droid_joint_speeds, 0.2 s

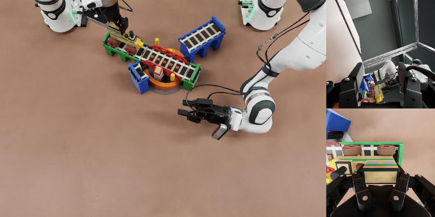R joints 21 -28 41 -156 24 132 69, 187 -197 191, 1 0 -100, -45 -89 -1, 64. L joints 5 55 -26 -97 -87 98 75, 555 83 203, -14 -96 22, -25 25 93, 58. Camera 859 22 1059, -33 -1 -94, 0 100 -1

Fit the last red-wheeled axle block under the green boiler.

[0.00, 0.01, 0.00, -0.01, 0.00, 0.02, 0.00, 0.73, 0.00, 0.00, 0.00, 0.00, 0.00, 0.00, 0.00, 0.34]
